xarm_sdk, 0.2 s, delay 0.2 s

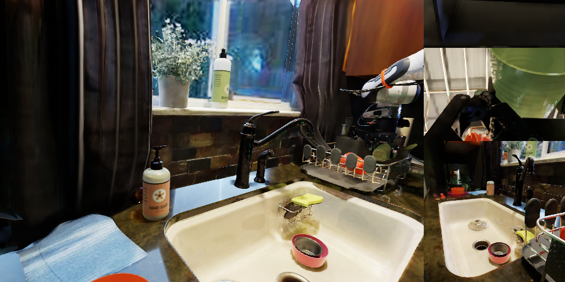R 452 -531 112, -12 14 -98, -99 -2 12, 64. Camera 122 614 310, 82 -54 -20, -54 -84 7
arm.set_servo_cartesian([452.2, -531.4, 112.5, 173.3, 8.3, -89.9])
arm.set_gripper_position(611)

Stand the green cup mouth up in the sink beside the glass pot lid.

arm.set_servo_cartesian([429.3, -500.7, 184.5, 171.7, 8.9, -91.4])
arm.set_gripper_position(226)
